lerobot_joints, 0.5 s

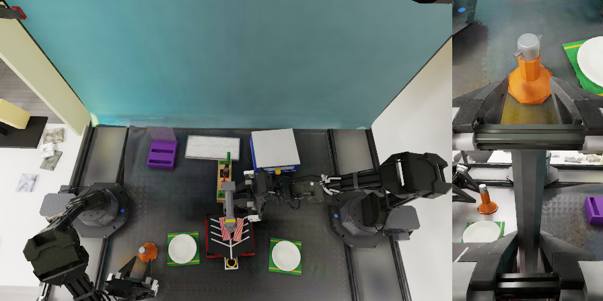R joints -6 0 45 -20 -31 14, 14 4 192, -8 96 -26, 100 9 0, 19. L joints -66 33 19 27 99 -162, -174 285 53, 91 -9 -41, -10 -99 -1, 46. Camera -232 8 1034, 44 1 -90, 4 -100 1
{"right_j1.pos": -5.5, "right_j2.pos": -0.5, "right_j3.pos": 45.4, "right_j4.pos": -19.6, "right_j5.pos": -31.2, "right_j6.pos": 14.2, "right_grip.pos": 31, "left_j1.pos": -66.0, "left_j2.pos": 33.2, "left_j3.pos": 19.2, "left_j4.pos": 27.5, "left_j5.pos": 99.0, "left_j6.pos": -161.6, "left_grip.pos": 75}

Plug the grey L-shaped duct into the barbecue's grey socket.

{"right_j1.pos": -5.5, "right_j2.pos": 1.7, "right_j3.pos": 46.2, "right_j4.pos": -18.1, "right_j5.pos": -34.1, "right_j6.pos": 12.4, "right_grip.pos": 0, "left_j1.pos": -66.0, "left_j2.pos": 33.2, "left_j3.pos": 19.2, "left_j4.pos": 27.5, "left_j5.pos": 99.0, "left_j6.pos": -161.6, "left_grip.pos": 76}
